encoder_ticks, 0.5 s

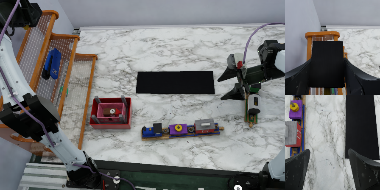R joints 0 102 77 -69 -64 -100, 318 -164 133, -5 90 -43, 100 7 4, 74. L joints 32 107 130 -48 31 12, 457 497 386, 93 0 -36, 0 -100 1, 52. Camera -128 5 865, 49 14 -86, 8 -99 -12
2044,3214,2926,1259,1320,914,74,2410,3266,3530,1507,2395,2189,52

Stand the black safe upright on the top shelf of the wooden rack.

2044,3214,2926,1259,1319,914,74,2434,3245,3504,1514,2381,2180,11
